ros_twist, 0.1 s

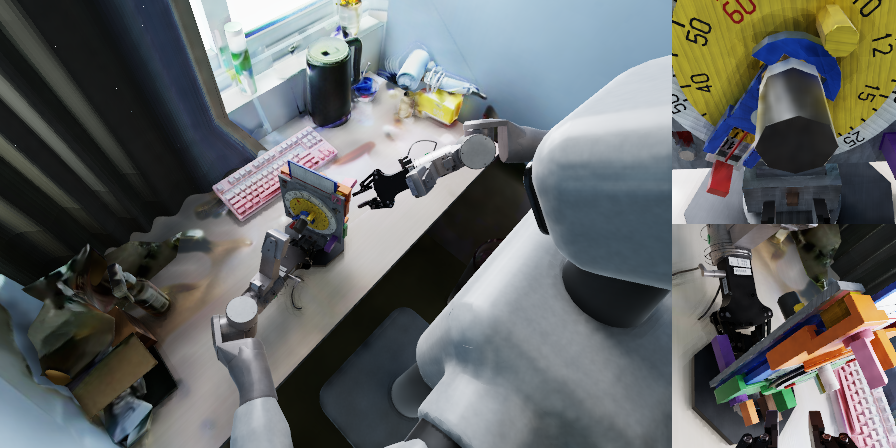R 376 -99 165, 50 73 -47, 80 -17 58, 21. L 433 21 34, 26 -92 -30, -96 -27 0, 26. Camera 91 256 798, 37 -36 -85, -69 -72 0

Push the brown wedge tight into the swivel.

right_twist: {linear: {x: 0.000, y: 0.000, z: 0.000}, angular: {x: 0.00, y: 0.00, z: 0.00}}
right_gripper: {position: 0.021}
left_twist: {linear: {x: 0.000, y: 0.000, z: 0.000}, angular: {x: 0.00, y: 0.00, z: 0.00}}
left_gripper: {position: 0.026}
